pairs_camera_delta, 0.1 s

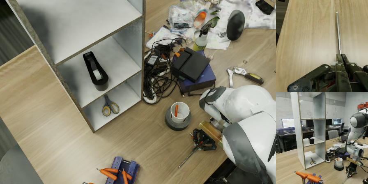R 275 274 1089, -48 75 46, -69 -64 33, 5. Camera 1115, -1 -45 -89

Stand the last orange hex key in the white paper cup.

position x=+0 y=-5 z=-12 rotation rx=+0.7 ry=+1.0 rz=-0.5 grip=-5
